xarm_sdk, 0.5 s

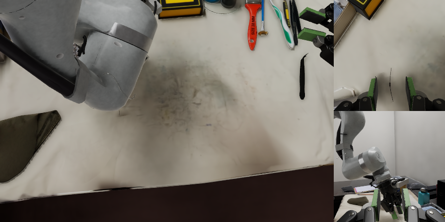R 410 -260 247, 16 95 27, 99 -17 0, 35. L 487 50 30, 32 -30 -90, -72 -70 -2, 44. Camera -10 -3 841, 39 -2 -92, 0 -100 2
right.set_servo_cartesian([410.0, -259.9, 246.6, 0.0, -74.1, -99.7])
right.set_gripper_position(343)
left.set_servo_cartesian([487.0, 50.4, 29.9, -178.7, -25.7, -46.2])
left.set_gripper_position(425)

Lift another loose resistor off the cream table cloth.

right.set_servo_cartesian([409.8, -260.1, 246.5, 0.0, -74.2, -99.6])
right.set_gripper_position(340)
left.set_servo_cartesian([490.6, 49.8, 22.2, -178.1, -25.7, -46.6])
left.set_gripper_position(427)
